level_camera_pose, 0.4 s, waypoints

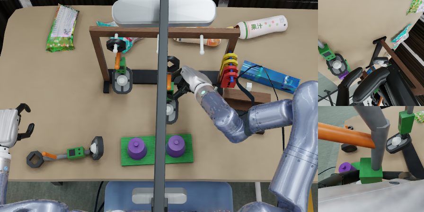R 31 1074 485, -80 60 -7, 7 21 97, 30, tips -11 93 129, -24 112 150, -27 73 96, -43 81 86, -57 79 69. L -382 1101 409, 64 59 49, -14 -53 83, 34, tips 20 85 125, 44 112 144, 37 72 86, 53 78 76, 67 77 62. Camera 1278, 0 93 38, 100 0 0
R508768371420560493507521597030t500500500i500500500m500500500r500500500l500500500 L404775352564559549486447583034t500500500i500500500m500500500r500500500l500500500

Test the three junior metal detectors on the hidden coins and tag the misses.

R502771381420560501505505600013 L404775352564559549486447583039i500499500
